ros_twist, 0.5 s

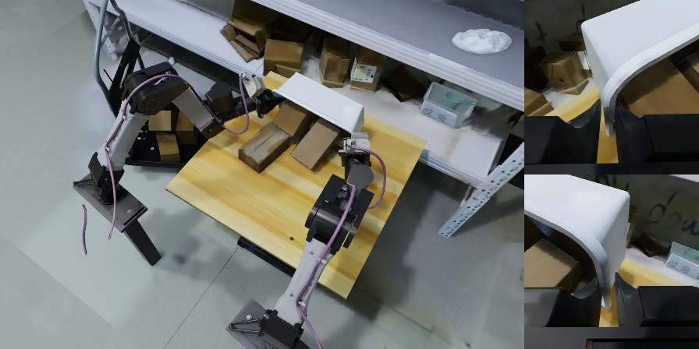R 554 -150 116, 81 56 16, 53 -82 21, 14. L 547 118 114, 86 -49 15, -46 -87 -19, 14. Camera -122 -368 978, 41 34 -85, 64 -77 0

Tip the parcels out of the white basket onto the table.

right_twist: {linear: {x: 0.087, y: -0.009, z: 0.017}, angular: {x: 0.00, y: -0.13, z: -0.02}}
right_gripper: {position: 0.000}
left_twist: {linear: {x: 0.089, y: -0.009, z: 0.015}, angular: {x: 0.01, y: -0.14, z: -0.03}}
left_gripper: {position: 0.000}
